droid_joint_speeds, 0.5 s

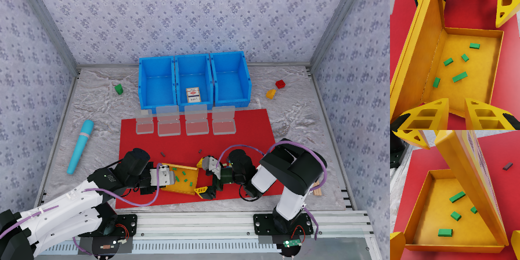R joints 42 100 12 61 -40 -13, 159 -14 37, 6 94 -35, 99 -10 -10, 94. L joints -48 47 23 -25 12 40, 144 105 84, 29 -61 -74, -95 -10 -29, 14. Camera -169 -5 950, 50 0 -86, -1 -100 -1

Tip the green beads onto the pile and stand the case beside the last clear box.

[0.07, -0.53, 0.23, -0.87, 0.15, -0.30, 0.00, 0.33, 0.14, -0.03, -0.07, 0.48, 0.28, 0.79]
